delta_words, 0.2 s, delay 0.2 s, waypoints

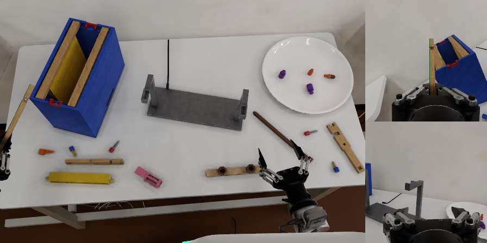R 249 889 323, -23 19 96, 96 -9 25, 90. L -443 827 328, 9 31 95, 84 49 -24, 12. Camera 1081, 0 91 40, 100 0 0

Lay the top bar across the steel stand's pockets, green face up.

L right 67 up 7 away 5 tipaway 7 cw 7 tipleft 6 close 12
